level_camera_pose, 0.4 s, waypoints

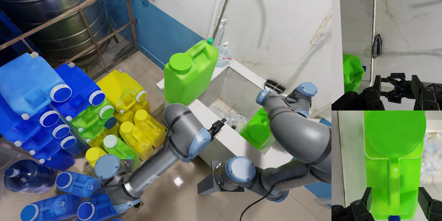R 642 1016 483, 0 100 1, -72 -1 69, 65. L 323 984 440, 78 0 63, -6 -100 7, 45. Camera 1082, -1 89 47, 100 1 0
R660754371500600501428499569065 L581746360578500563494400507045

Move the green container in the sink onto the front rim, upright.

R660766372500600500428500569065
